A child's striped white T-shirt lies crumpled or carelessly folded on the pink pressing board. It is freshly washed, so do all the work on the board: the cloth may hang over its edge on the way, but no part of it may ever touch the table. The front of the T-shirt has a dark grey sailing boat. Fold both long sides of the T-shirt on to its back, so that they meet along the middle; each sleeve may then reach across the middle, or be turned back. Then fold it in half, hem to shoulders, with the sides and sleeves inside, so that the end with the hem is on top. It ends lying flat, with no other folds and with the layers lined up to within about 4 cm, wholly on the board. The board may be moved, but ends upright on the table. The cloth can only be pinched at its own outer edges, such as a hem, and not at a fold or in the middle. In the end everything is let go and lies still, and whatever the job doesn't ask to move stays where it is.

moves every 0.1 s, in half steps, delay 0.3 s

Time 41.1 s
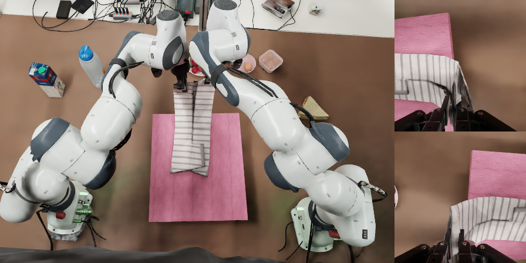C569 R516751394489599489508490401012e577682295 L495762390511598486507513599013e426681298

R511512380509502500490 L471504405511500501490
R504522358510502499490 L472518379508500502490
R497544335510502499490 L472540351508500502490
R493562321511502497490 L474558331510498503490
R493586333516500495490 L475582337515500502490
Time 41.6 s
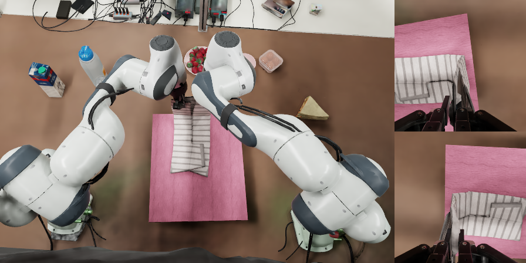C569 R514748369487599498508500400012e587669269 L493758370512599496514503599013e414673276

R495600350523500497490 L475598353522504501490
R499602375532490495490 L472600379531516502490
R505598393542482494490 L468596397538526501490
R506578416543474492490 L473574425539534504490
R503560433542468491490 L479558444536538505490
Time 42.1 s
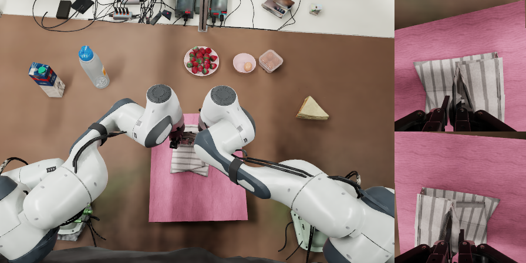C569 R511763334487599501511502401012e598668248 L491772336512599497520501598013e400673257

R503534463533472494490 L485532473528530504490
R500516484525478496490 L491514492520522502490
R498502503517488498490 L496502507512512500490
R494496510512492500490 L499496511507506499490
R491494511507496499490 L501494510504504500490
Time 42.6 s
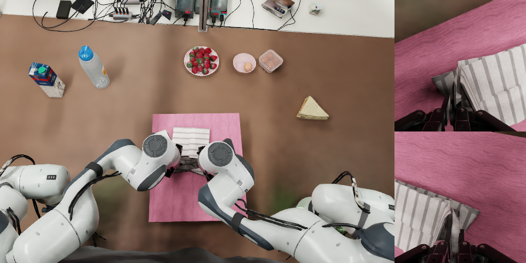C569 R512779316490598517527519406012e603674231 L487787320511599512539484591013e391679241

R492494509506496501490 L502494508
R492494509506498501490 L502494508
R492494509506498501490 L502494508
R494494510507498499490 L502494508
R496494511507498499490 L501494510
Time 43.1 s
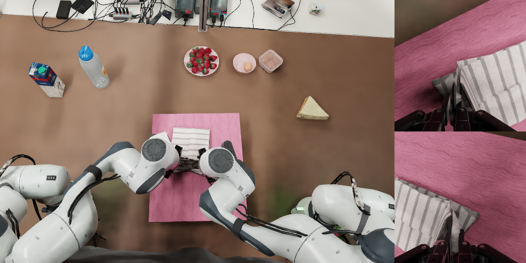C569 R512779316490598520530522407012e604676228 L486787320511598514542483589013e390681240

R496496507 L501496507
R497498505 L500498504
hold
hold
R496500495 L502500497
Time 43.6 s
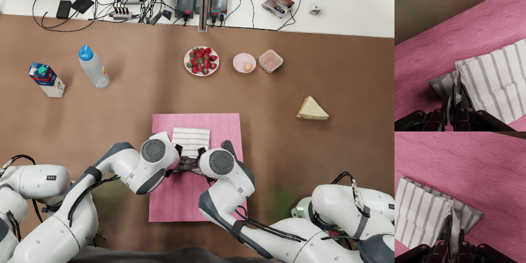C569 R512778317489597523531525408012e603678226 L486787321512598516543480588013e391682238

R496500495 L505500496
R495500493 L504500497
R497500494
R497500494
R498500495
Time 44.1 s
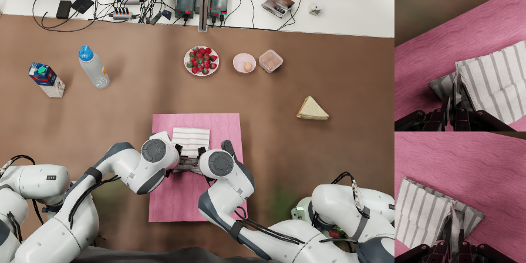C569 R512778318489596524531526409012e603679224 L486786321511598516542480588013e391683237

hold
hold
hold
hold
hold
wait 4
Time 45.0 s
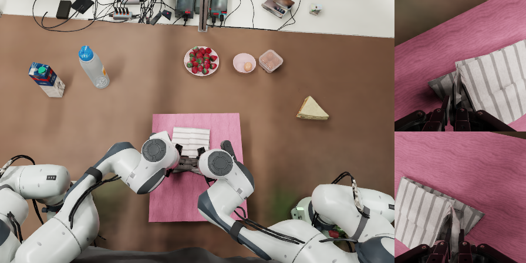C569 R511778317489597523531525409012e603679225 L486786321511598516542481588013e391683237

hold
hold
hold
hold
hold
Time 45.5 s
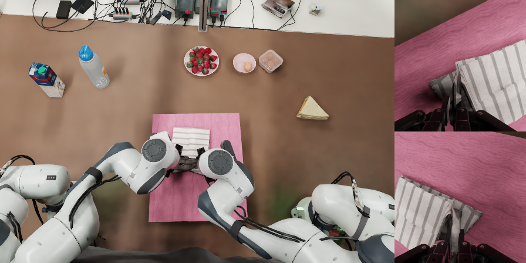C569 R511779316489597522531524408012e603678225 L486787321511598516543481588013e391683237

hold
hold
hold
R501500503501500498514 L501498503503500499514
R502500501501500498513 L499498502503500499512
R502500501501500498513 L499498502503500499512
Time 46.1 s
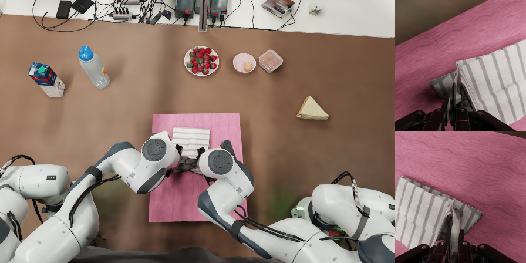C569 R511778317489597522531524408012e603678226 L486787320511598515543482589013e391683238

R502500501501500498505
hold
hold
hold
hold
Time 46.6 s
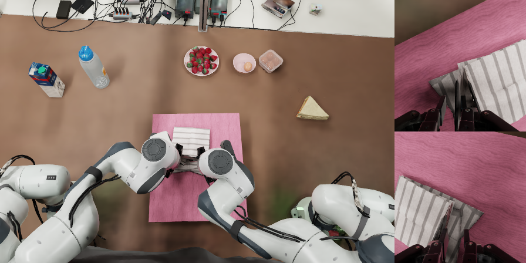C569 R511778317489597522531524408025e603678226 L486787321512598515542481589025e391683238

hold
hold
hold
R499502497499504502500 L497500498500496500500
R499504493497506501500 L497500494498494499500
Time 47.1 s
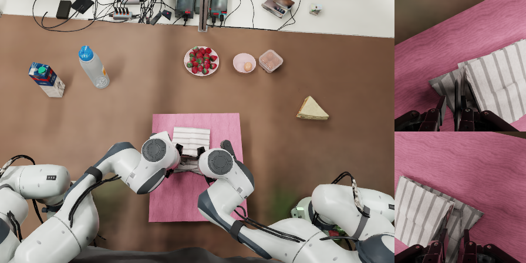C569 R511778317489597522532525408025e603678226 L487786321512598515543481588025e391683238

R497508480494516503500 L495502476497484498500
R495512465490526506500 L495502460493476496500
R491514456486534508500 L496502447489470496500
R488518447485536510500 L495502440489466496500
R488516452488530509500 L494500450490472497500
R490512460491524508500 L494496467492476498500
